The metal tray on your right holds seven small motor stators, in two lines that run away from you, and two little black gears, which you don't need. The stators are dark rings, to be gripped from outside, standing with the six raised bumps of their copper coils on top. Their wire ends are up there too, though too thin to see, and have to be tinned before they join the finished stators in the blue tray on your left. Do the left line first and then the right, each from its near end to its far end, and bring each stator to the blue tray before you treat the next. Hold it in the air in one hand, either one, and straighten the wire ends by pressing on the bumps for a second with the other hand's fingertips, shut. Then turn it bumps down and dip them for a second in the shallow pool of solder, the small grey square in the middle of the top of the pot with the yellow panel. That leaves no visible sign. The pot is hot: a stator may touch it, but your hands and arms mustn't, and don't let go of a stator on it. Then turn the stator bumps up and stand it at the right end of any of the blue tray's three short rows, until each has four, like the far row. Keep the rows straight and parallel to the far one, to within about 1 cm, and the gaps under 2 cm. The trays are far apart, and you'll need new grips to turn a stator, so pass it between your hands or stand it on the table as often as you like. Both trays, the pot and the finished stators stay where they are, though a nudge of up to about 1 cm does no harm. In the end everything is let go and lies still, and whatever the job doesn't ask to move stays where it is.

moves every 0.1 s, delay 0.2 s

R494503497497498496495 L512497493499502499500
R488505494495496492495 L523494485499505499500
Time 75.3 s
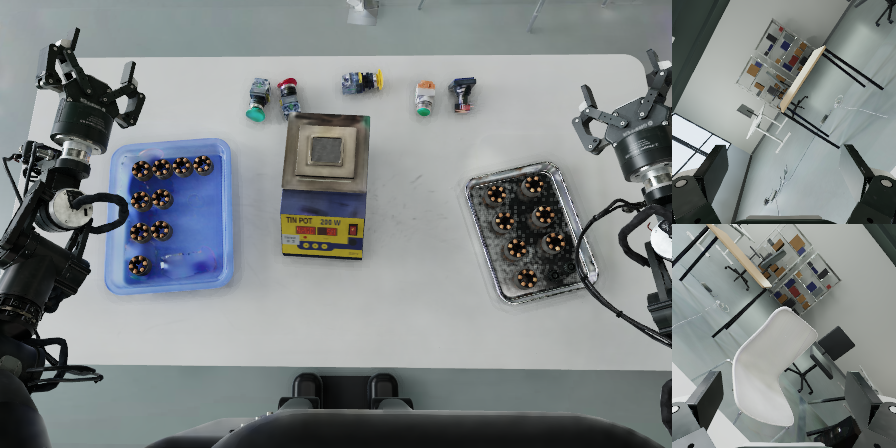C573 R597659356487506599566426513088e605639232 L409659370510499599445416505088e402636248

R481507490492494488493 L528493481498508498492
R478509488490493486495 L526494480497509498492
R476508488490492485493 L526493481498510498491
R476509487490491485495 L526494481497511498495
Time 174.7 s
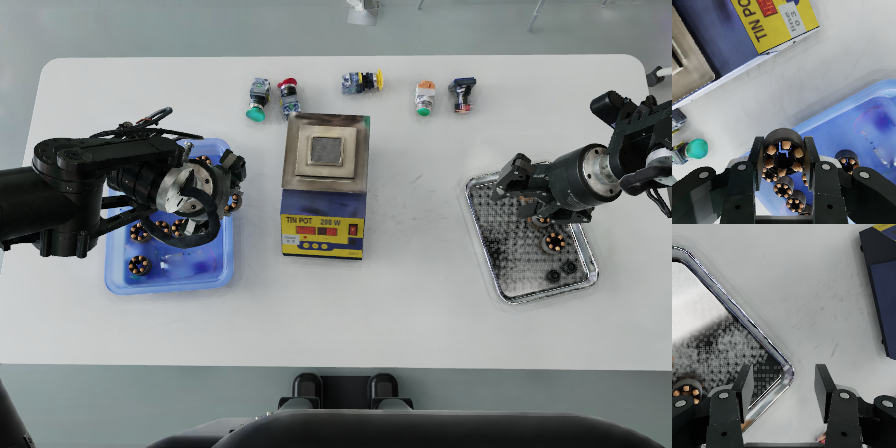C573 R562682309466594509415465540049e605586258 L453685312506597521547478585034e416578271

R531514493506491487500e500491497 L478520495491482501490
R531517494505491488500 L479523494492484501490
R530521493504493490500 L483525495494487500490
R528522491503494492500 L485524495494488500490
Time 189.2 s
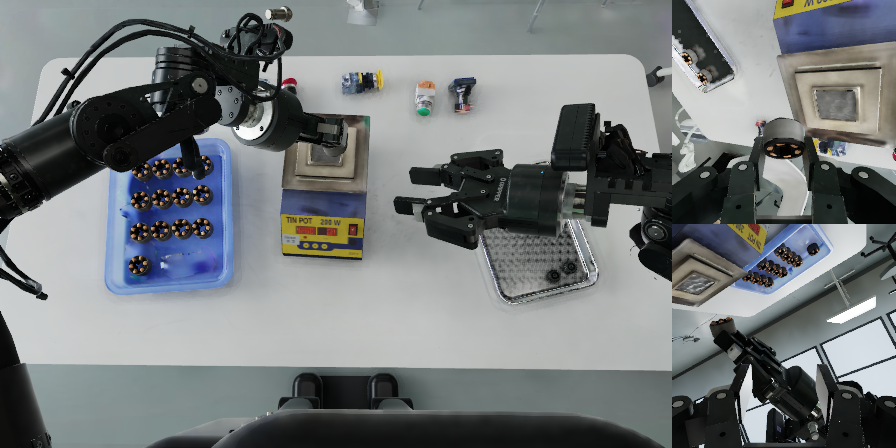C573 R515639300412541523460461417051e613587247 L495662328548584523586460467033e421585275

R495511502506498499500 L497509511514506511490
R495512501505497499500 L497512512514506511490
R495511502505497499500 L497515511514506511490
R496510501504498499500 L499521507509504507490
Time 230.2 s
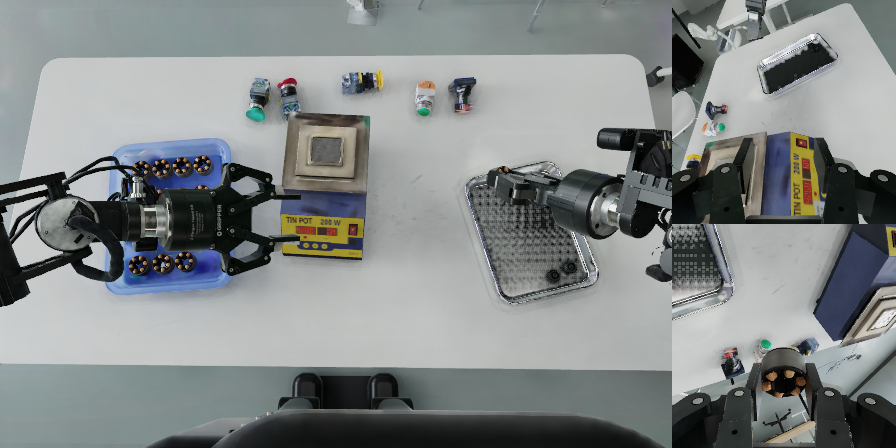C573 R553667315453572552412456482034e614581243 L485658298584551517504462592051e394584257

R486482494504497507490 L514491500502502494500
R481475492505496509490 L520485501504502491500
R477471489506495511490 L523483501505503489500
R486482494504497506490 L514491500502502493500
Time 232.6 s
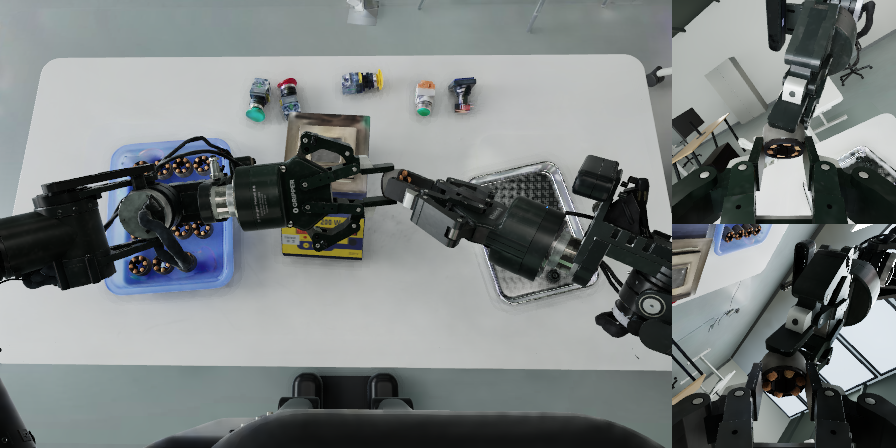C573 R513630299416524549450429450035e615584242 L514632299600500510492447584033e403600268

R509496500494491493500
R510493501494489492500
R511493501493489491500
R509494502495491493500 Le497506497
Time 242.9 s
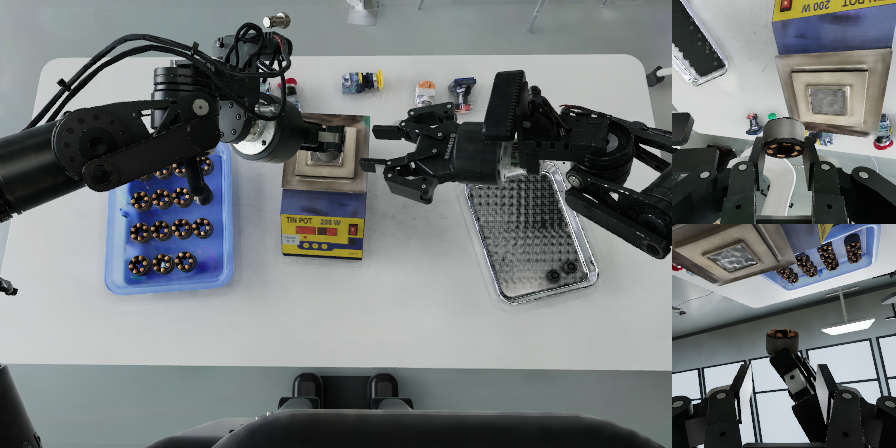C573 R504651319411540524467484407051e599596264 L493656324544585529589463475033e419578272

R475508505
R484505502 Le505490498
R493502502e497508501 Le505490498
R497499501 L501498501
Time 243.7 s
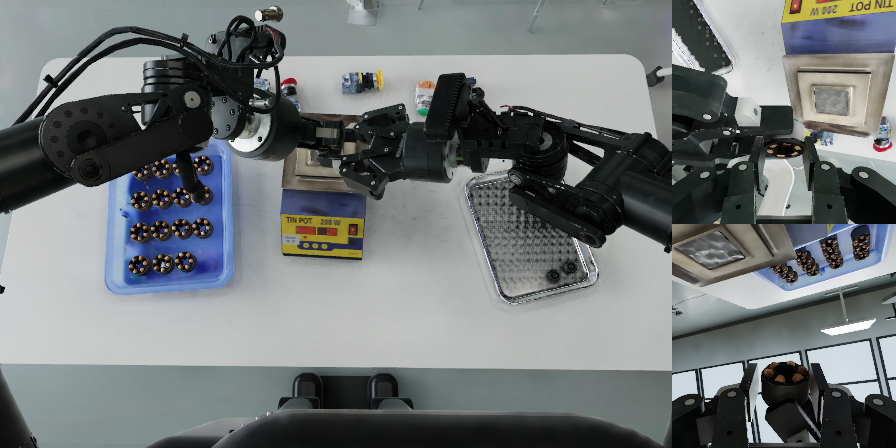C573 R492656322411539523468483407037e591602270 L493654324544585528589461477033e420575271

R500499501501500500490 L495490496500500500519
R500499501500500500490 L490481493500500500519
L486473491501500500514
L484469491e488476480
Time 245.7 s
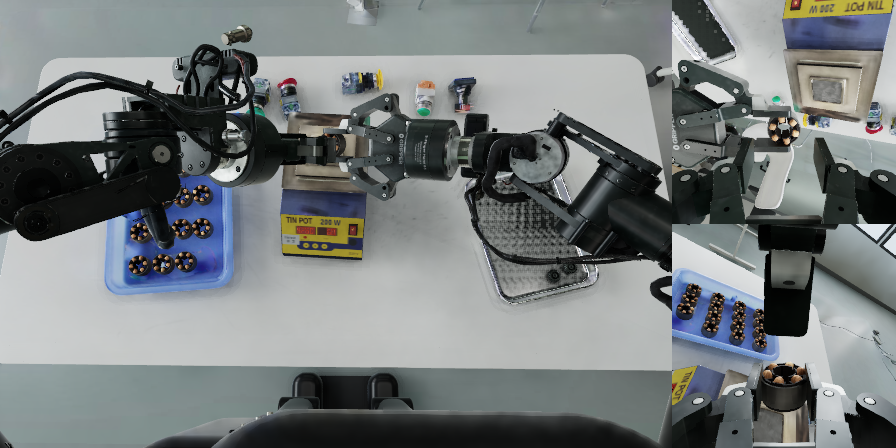C573 R492655323411539525503451587034e593614266 L490648319546580539589461477051e416565265

L507517505
Re500494502 L503508503
Re500494502 L500504501
L499501501501500500471
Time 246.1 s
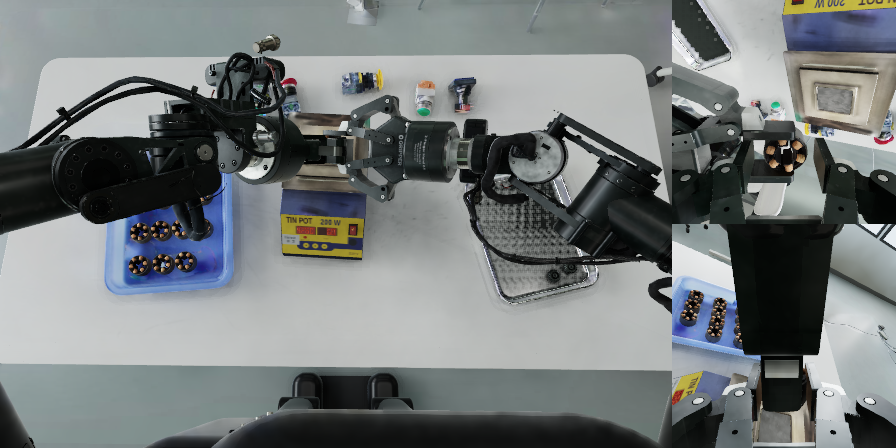C573 R492656322411539524504455589034e593614266 L495656322545580539589461477051e421570270

L499501501501500500471
L500501499500500500481
L500501499500500500489
R504499499500500500519 L489494492498496500489
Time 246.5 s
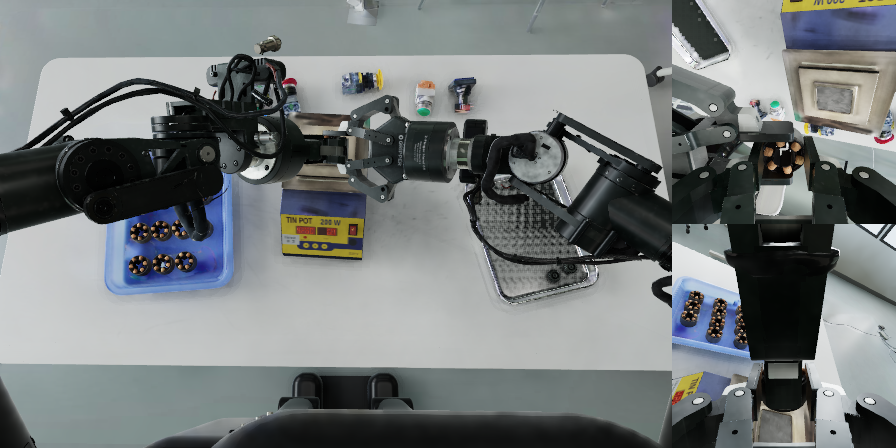C573 R492656322411539524504454589034e593613266 L495657323545580539589461476034e421570270

R508497498500500500519 L479486484496492500489
R508498501500501499513 L482487489498494500490
R507497499 L485501494497490499490
R510495498e507489498 L481515492494484500490
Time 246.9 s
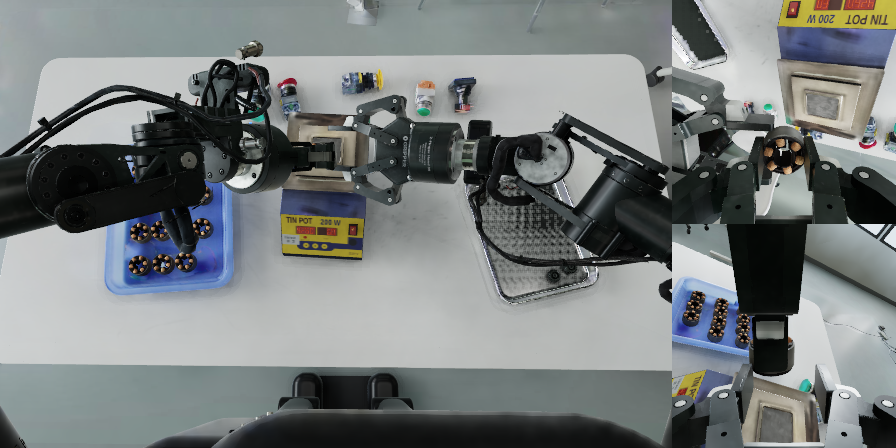C573 R493655321411539524504454589050e595612265 L490654319543581539590460483034e418568268

R513494498e509487497 L478521489492483501490
R513495498 L479520489492482500490
R512495498 L479520489492482500490
R512496498 L479520488491482500490e503499501
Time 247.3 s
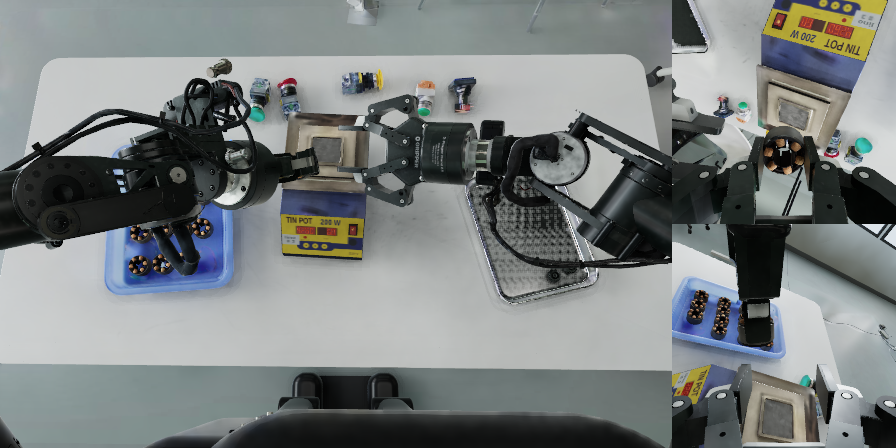C573 R497653320411539524504455589051e597609264 L483659315535585541591459507034e416568267

R513496498 L479520489491482500490e505498501
R513495498 L480518491493483501490
R513496498 L480519490493483500490
R513496498e507489496 L479521488492482500490
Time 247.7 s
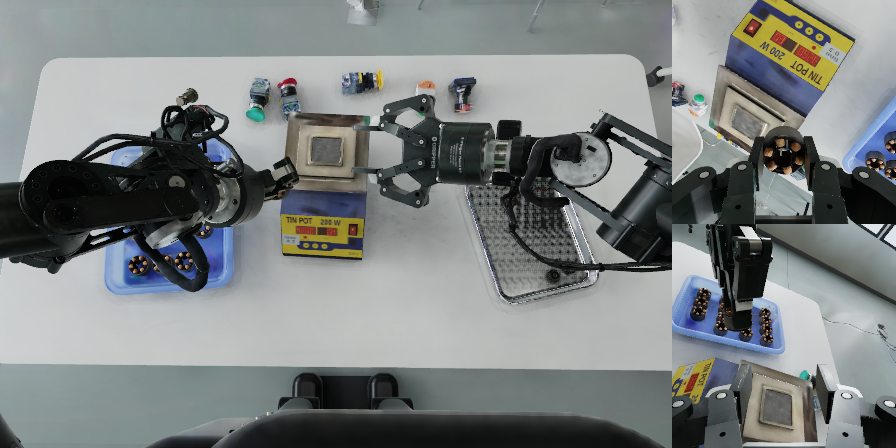C573 R502652319411539524504454589051e601607262 L474667311524589538585462536034e416569267

R513497498e506488496 L478521488491481500490
R514496500 L479520488491482500490e501505503
R514496499 L479519490492482500490e502504503
R513497499 L479519492493482501490
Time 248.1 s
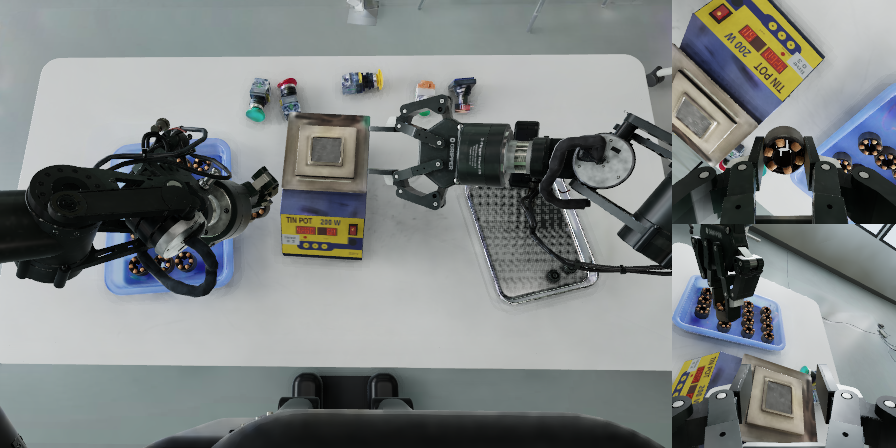C573 R507650318411539524504455589051e604604260 L465675306515594531572468561034e415573268

R513497498 L479520491493482501490
R513498498 L479520490492482500490
R513498499 L480519490492482500490
R513497499e504488496 L479519491492481500490e499508503
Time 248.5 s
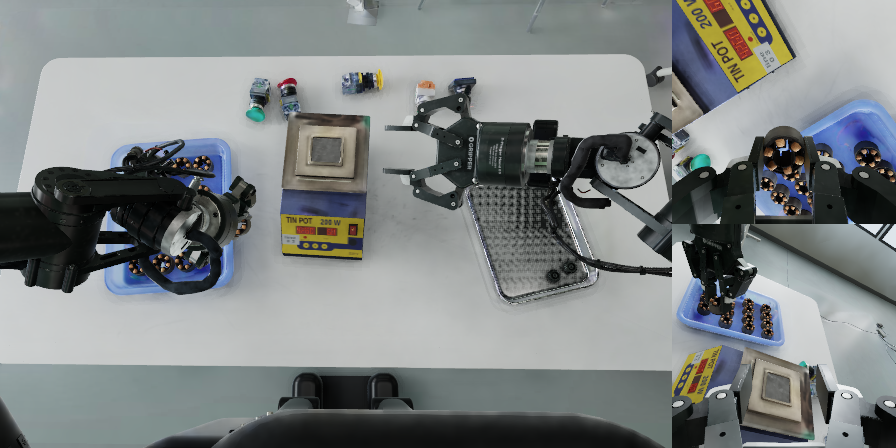C573 R512649318411539524504454589051e606602257 L457683302507597524554476581034e415576270

R514497499e504487496 L479520490492481500490e500507503
R515496500 L479520491493482500490
R513496500 L480525491493483500490
R512497499 L480528493493484501490
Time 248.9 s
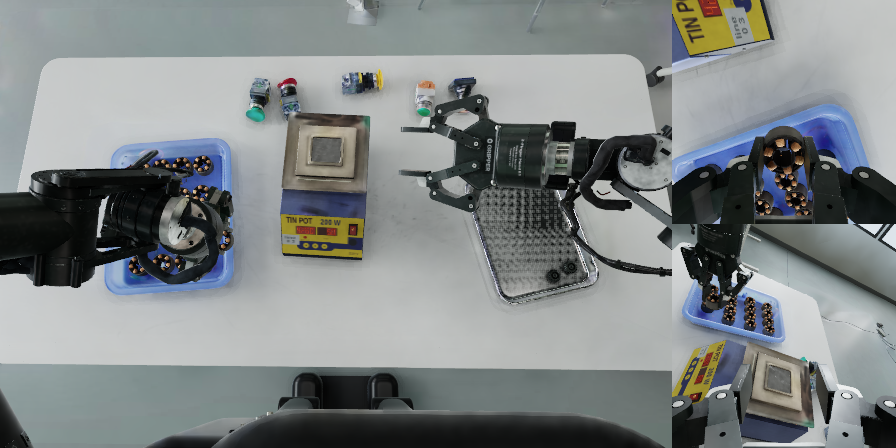C573 R517648317411539524504455589051e608599255 L449691298503599513530486594034e413580271

R509498500 L486521495495489501490e504511505
R507499500 L491519497496493500490e507509505
R505499500e499491501 L493518501498494500490
R505500500e499490501 L493517500498494501490
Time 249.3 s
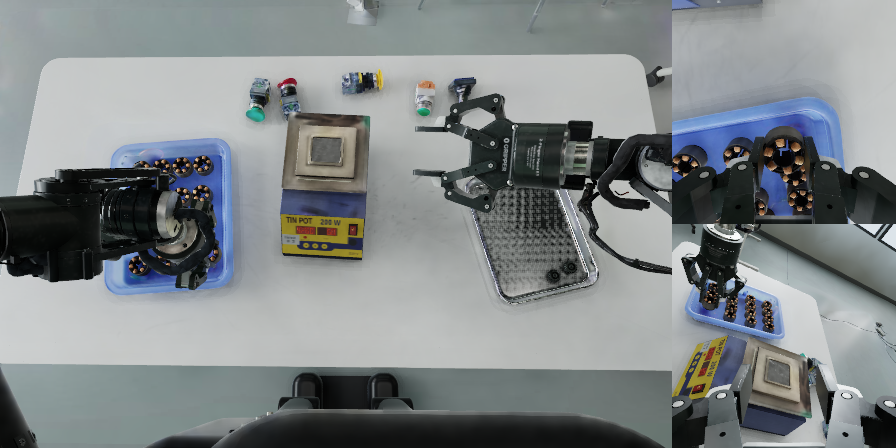C573 R521647316411539524504454589051e610597254 L443700295501600505511495599034e413586272

R504498502 L495514499498496500490
R503498502 L497512499498497500490
R503499501 L497509499498497500490
R503500501 L498508499
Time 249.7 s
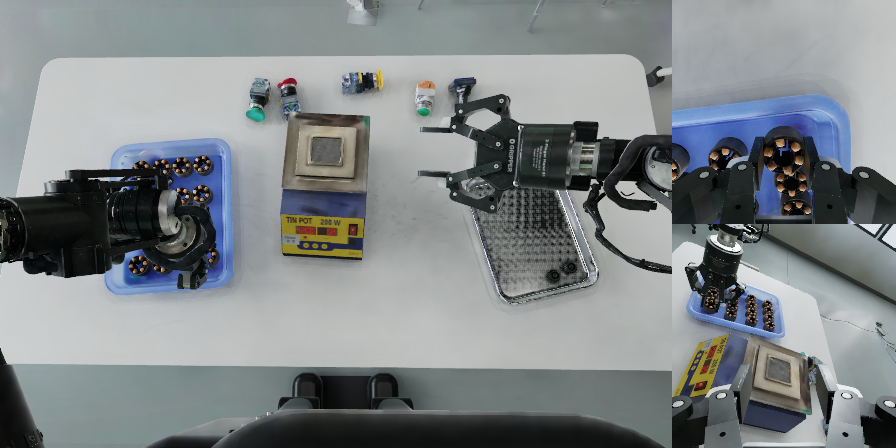C573 R523646316411539524504455589051e610595253 L440707295500600503504497600034e414590273

R503500501 L499507500499498500490e507502503
R503500500e498491502 L499507500e507502504
R503500500e497490502 L497506502500498500490
R501498502 L498505501
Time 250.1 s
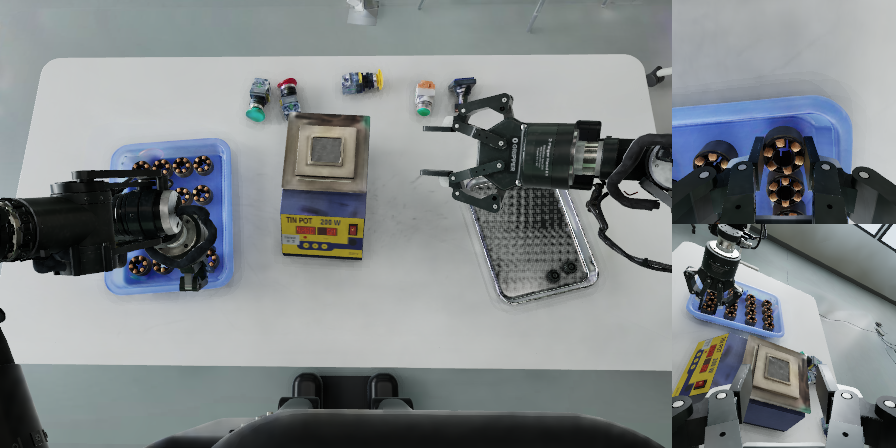C573 R523646316411539524504455589051e610594253 L440710294500600500501500600034e415593274

R500498502 L499502500
hold
hold
hold
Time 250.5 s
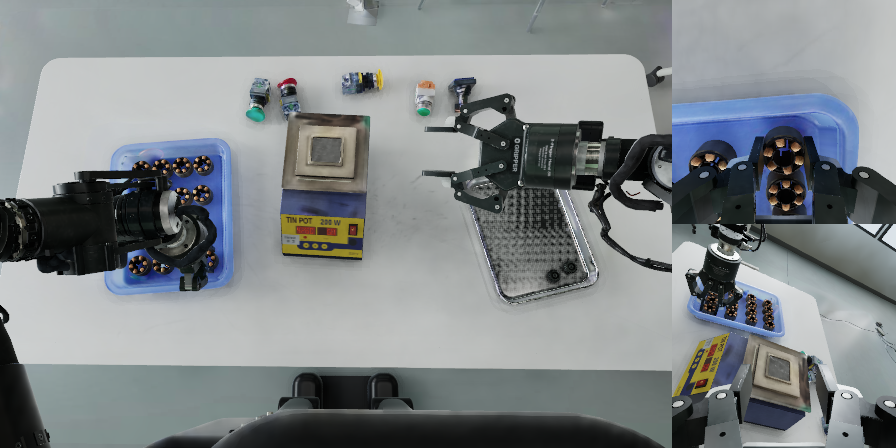C573 R524646316411539524504455589051e609592254 L439711294501600500499500600034e415594274

hold
L500500501500500500514
L500499501500500500511
L500491500500500500508
L500482500
R500500500500500500537 L497472500
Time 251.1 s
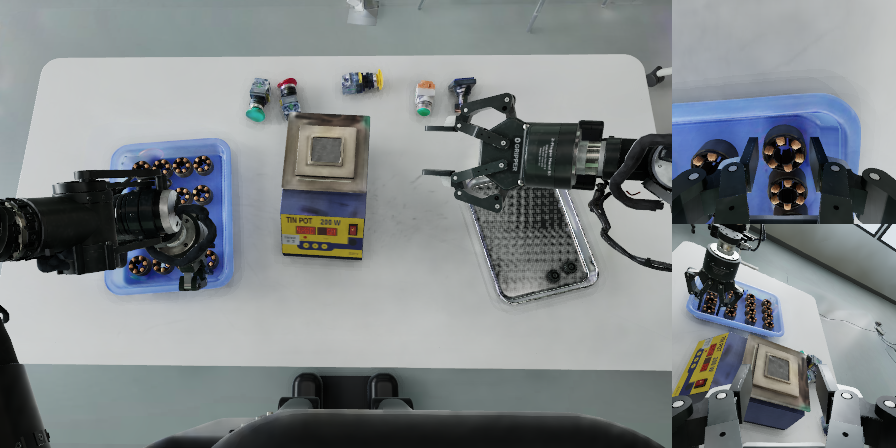C573 R524646316411539524504455589051e609592254 L439711295501600500499500600044e415593274

R500500500500500500537 L493466501
R500500500500500500524e497492503 L493472502
R500500500500500500506e496491503 L487473503500500501540e498475492
L482471502500500501540e496473489
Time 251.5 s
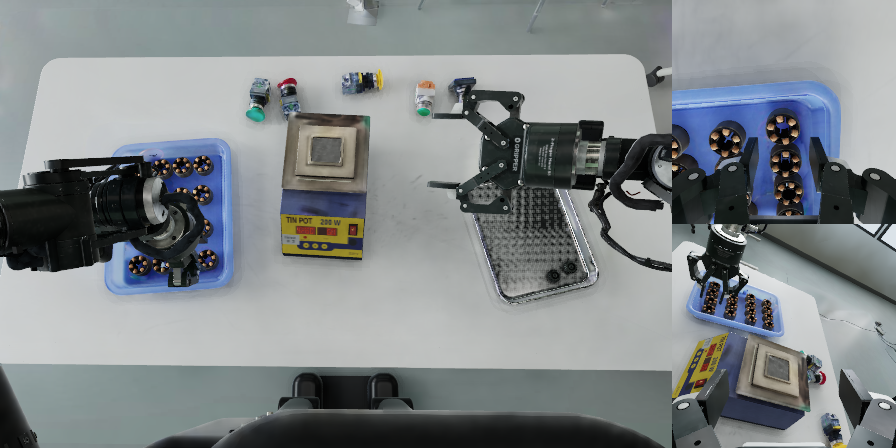C573 R524646316411539524504455589084e609592254 L438700295501600500499500600044e413584271

L480468505501500500531
R501502499 L486478503501500500512
R501502499 L486480503
L485479501
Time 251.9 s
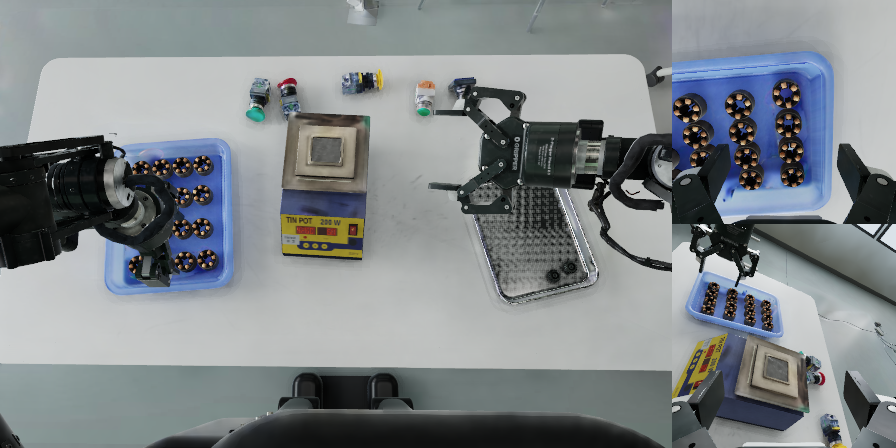C573 R524646316411539524504455589087e608590255 L432689296500600500499500600086e410575267

L485478503e500482490
Re496493503 L488482502e504483492
Re496492504 L491486502
L493489502
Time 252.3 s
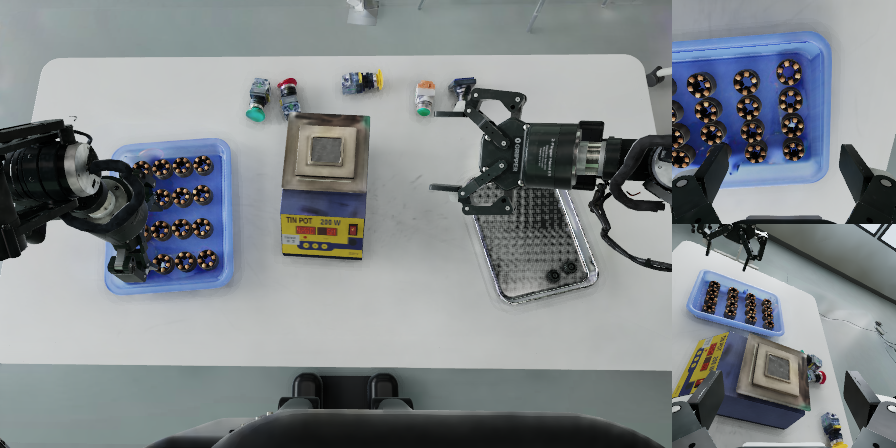C573 R524646316411539524504455589087e608590255 L426681296500600500499500600087e408569263

L493491502
L494493502
L494494501e509491499
L494494500e511490500
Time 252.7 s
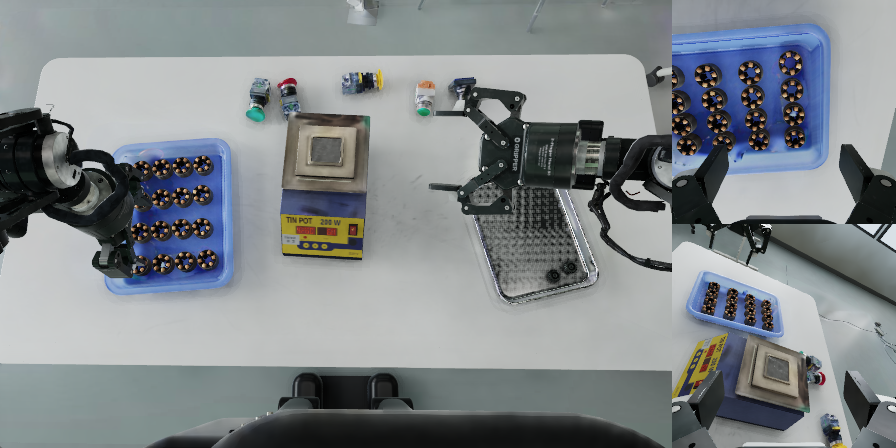C573 R524646316411539524504454589087e607588255 L424677297500600500499500600087e409566261

L494492503
Re496493503 L496493502
Re496494503 L497496501
L498499500e504497501
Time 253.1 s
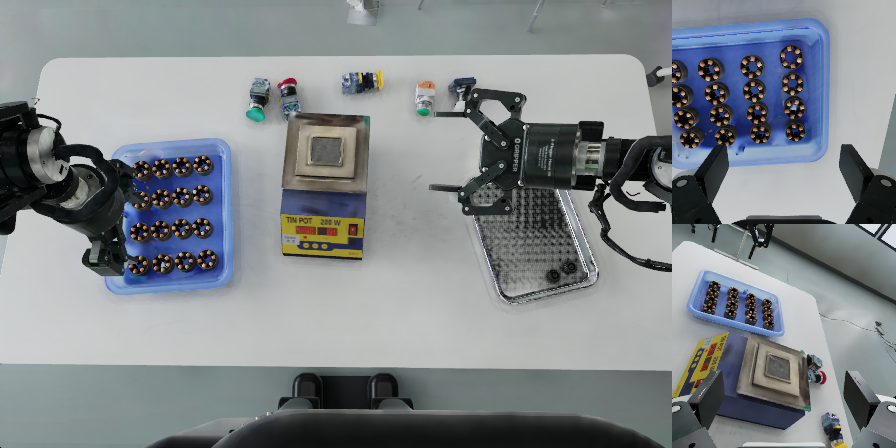C573 R524646316411539524504455589087e607588255 L422675297500600500499500600087e411563260

Le505498501
hold
hold
hold
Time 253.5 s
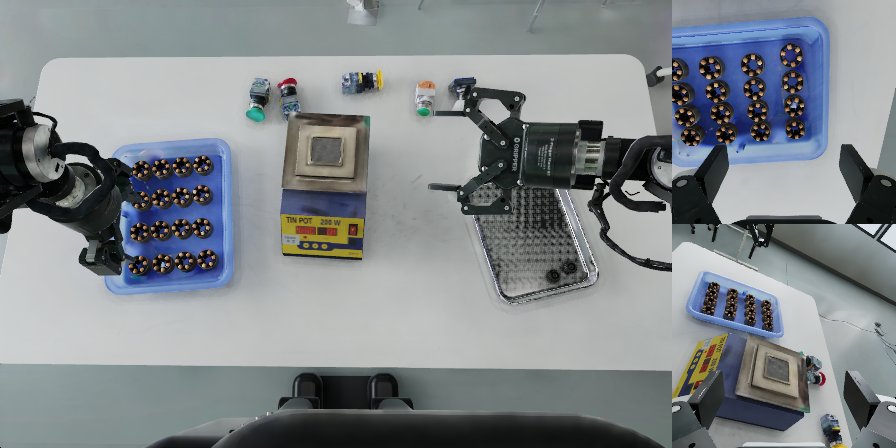C573 R524646316411539524504455589087e606587256 L422674297500600500499500600087e412562260

hold
hold
hold
hold
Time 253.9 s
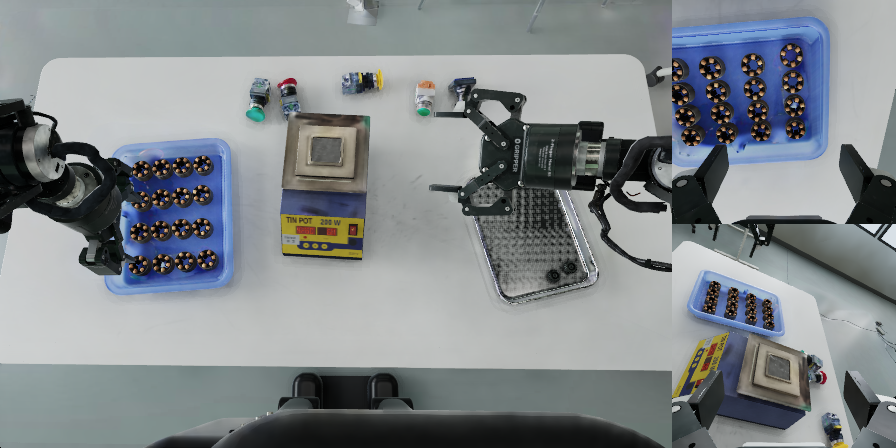C573 R524646316411539524504455589087e606587256 L422674297500600500499500600087e412562260

hold
hold
hold
hold
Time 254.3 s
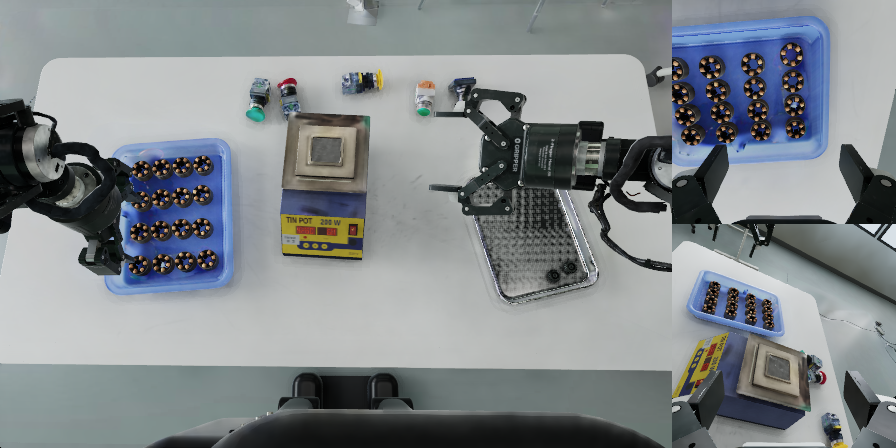C573 R524646316411539524504455589087e606587256 L421674297500600500499500600087e412562260

hold
hold
hold
hold
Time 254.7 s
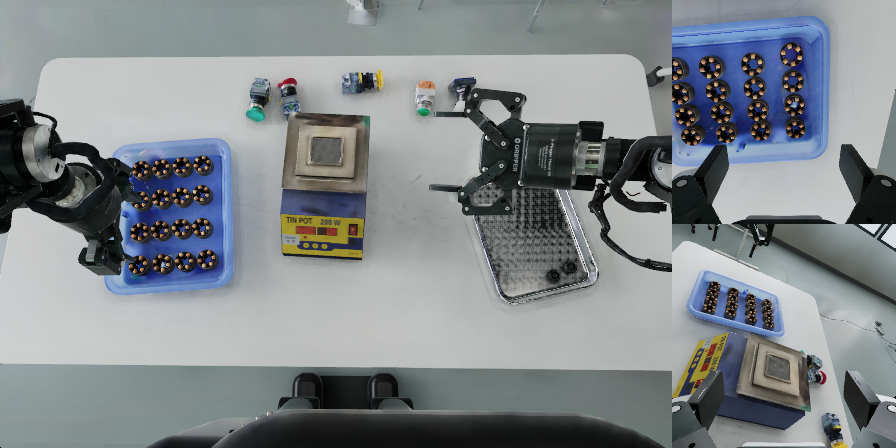C573 R524646316411539524504455589087e606587256 L421674297500600500499500600087e412562260

hold
hold
hold
hold
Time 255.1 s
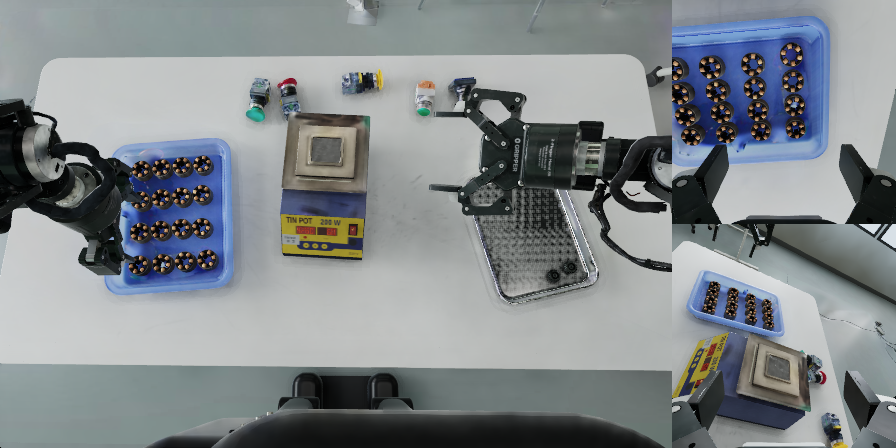C573 R524646316411539524504455589087e606587256 L421674297500600500499500600087e412562260

done
